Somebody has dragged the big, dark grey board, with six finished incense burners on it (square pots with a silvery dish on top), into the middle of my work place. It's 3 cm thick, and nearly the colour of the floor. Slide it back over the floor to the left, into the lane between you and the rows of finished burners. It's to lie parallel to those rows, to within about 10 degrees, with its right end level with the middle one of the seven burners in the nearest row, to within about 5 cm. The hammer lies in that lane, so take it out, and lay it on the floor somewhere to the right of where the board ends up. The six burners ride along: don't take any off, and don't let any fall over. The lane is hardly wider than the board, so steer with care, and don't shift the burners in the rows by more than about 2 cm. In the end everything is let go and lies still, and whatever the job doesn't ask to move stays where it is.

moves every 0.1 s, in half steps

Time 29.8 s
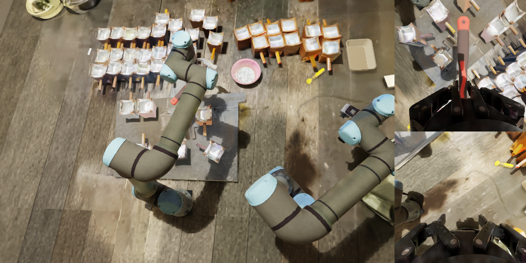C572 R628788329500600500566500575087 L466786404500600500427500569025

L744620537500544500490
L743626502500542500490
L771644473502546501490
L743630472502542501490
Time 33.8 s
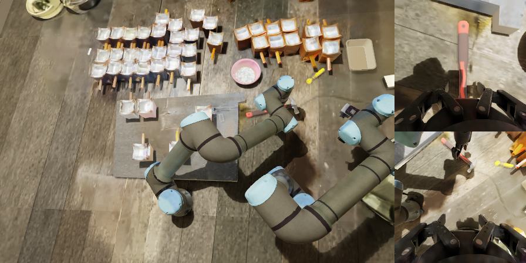C572 R628788329500600500566500575087 L566850384500600499481500598083

L501464503500500500508
L501464503
L502464501
L502476501
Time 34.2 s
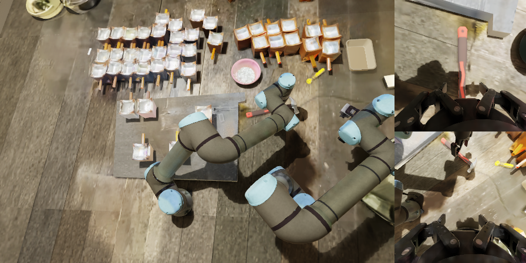C572 R628788329500600500566500575087 L566845384500600499481501598087

L502488501
hold
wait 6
L494500493
L478496480502504501500
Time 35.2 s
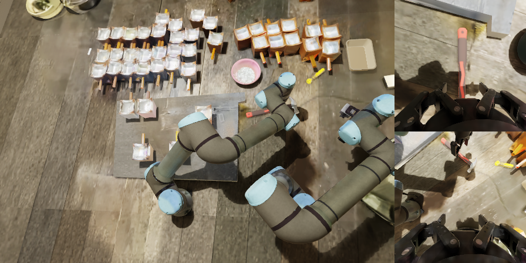C572 R628788329500600500566500575087 L565844383500600500481500598087

L452494459501508503500
L429494436501514503500
L407496421498516504500
L391498408500518504500
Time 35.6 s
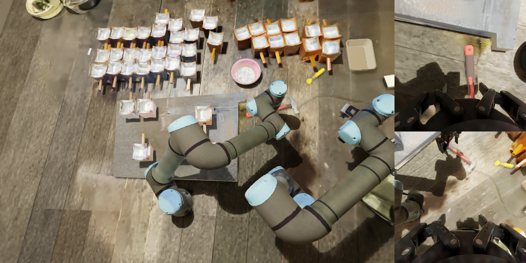C572 R628788329500600500566500575087 L552843372498600500489500599087

L378502402500518504500
L372508400500516504500
L374512407498516504500
L387514417499514502500
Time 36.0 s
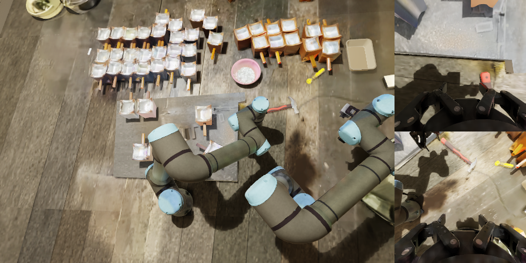C572 R628788329500600500566500575087 L529844354495600500500500600087

L408514434499512502500
L441510459501508503500
L473506482
L493504495
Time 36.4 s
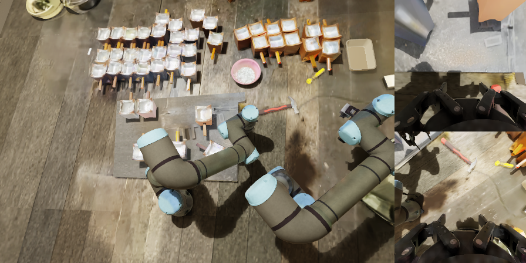C572 R628788329500600500566500575087 L519845347494600500504500600087

hold
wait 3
L498514499
L497524501
L496532500
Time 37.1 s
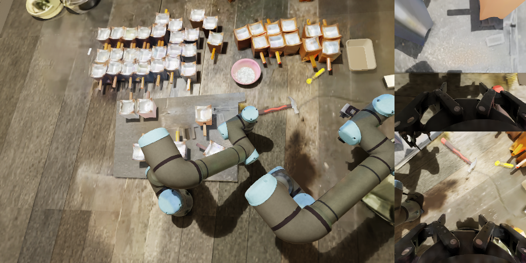C572 R628788329500600500566500575087 L519848347494600500505500600087

L496532500
L496534500
L495534502
L488530502
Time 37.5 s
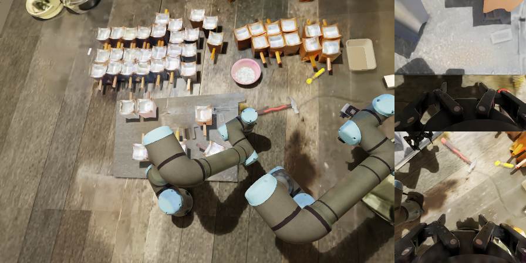C572 R628788329500600500566500575087 L518854347494600500505500600087

L481528503
L480522502
L484514502
L487506501
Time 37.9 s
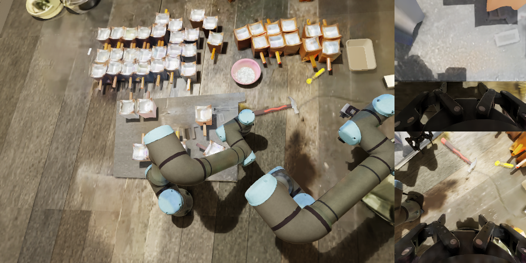C572 R628788329500600500566500575087 L515857347494600500505500600087

L484502502
L481500503
L481496503
L482496501
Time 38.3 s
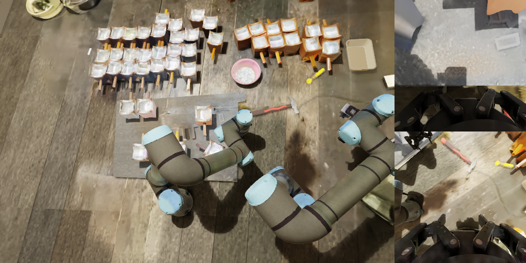C572 R628788329500600500566500575087 L513857347494600500505500600087

L476498501
L472500499
L470500500
L470500500
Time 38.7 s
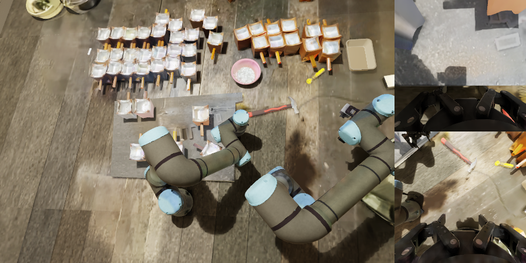C572 R628788329500600500566500575087 L508857347494600500505500600087

L467498502
L463498500
L461498499
L463500500
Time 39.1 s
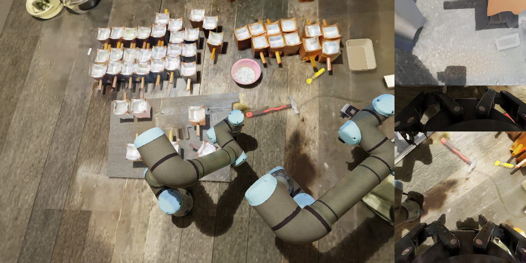C572 R628788329500600500566500575087 L503857347494600500505500600087

L463500500
L463500500
L461498499
L463498500
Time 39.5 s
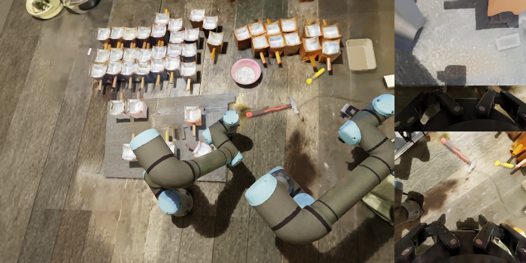C572 R628788329500600500566500575087 L497857347494600500505500600087

L463498500
L463500500
L463500500
L463500500
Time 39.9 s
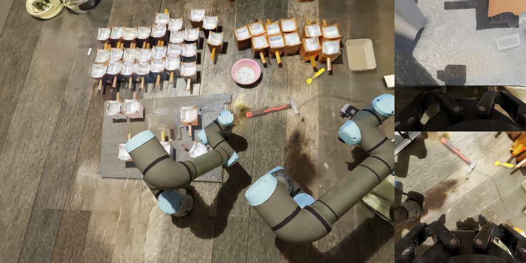C572 R628788329500600500566500575087 L491857347494600500505500600087

L463500500
L463498500
L463498500
L464498498
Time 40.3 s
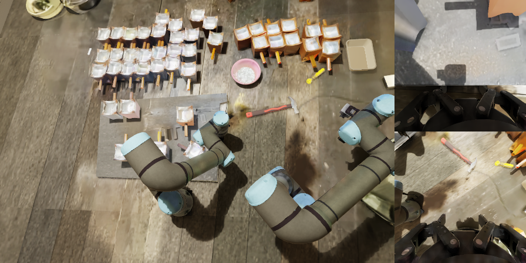C572 R628788329500600500566500575087 L485857346494600500505500600087

L464500498
L464500498
L463500500
L461500499
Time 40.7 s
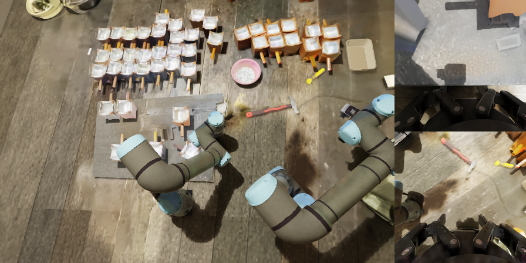C572 R628788329500600500566500575087 L479857346495600500505500600087

L461500499
L461498499
L463498500
L464498498
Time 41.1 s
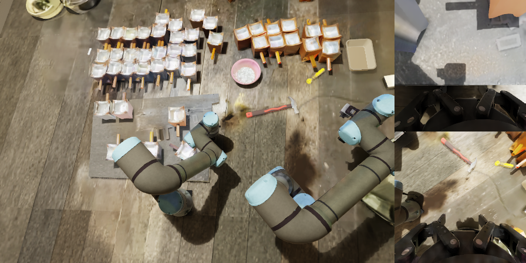C572 R628788329500600500566500575087 L473857346495600500505500600087

L464500498
L464500498
L463500500
L463500500
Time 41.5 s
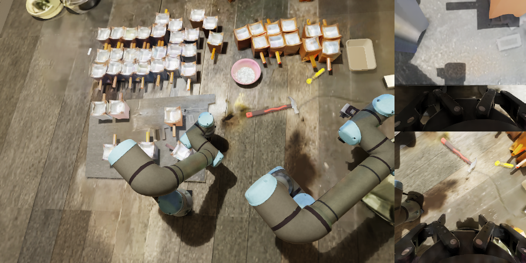C572 R628788329500600500566500575087 L467857346495600500505500600087

L461500499
L462500497
L462498497
L464498498
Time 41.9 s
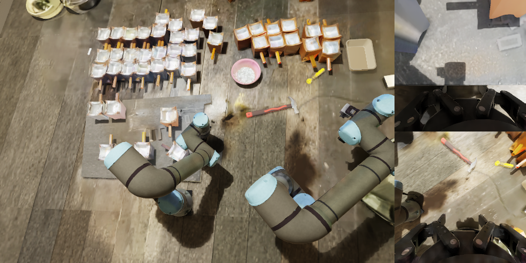C572 R628788329500600500566500575087 L461856345495600500505500600087

L463498500
L464500498
L464500498
L464500498
